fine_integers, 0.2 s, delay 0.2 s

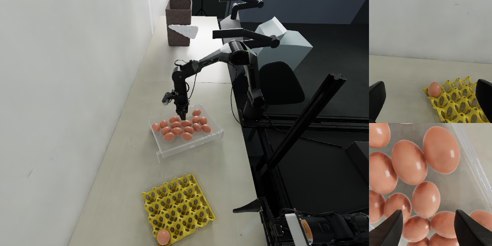R 360 -237 89, -12 13 -98, -14 -98 -12, 53. L 185 309 224, 99 8 -12, 9 -99 5, 98. Camera 330 399 736, 3 -66 -75, -100 -5 0
36048,-23694,8854,-30033,1980,2020,5334,18495,30928,22373,-23368,-1596,-20676,9820

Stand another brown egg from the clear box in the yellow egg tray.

35760,-23428,6998,-29872,2518,2565,5423,18497,30925,22370,-23371,-1599,-20679,9820
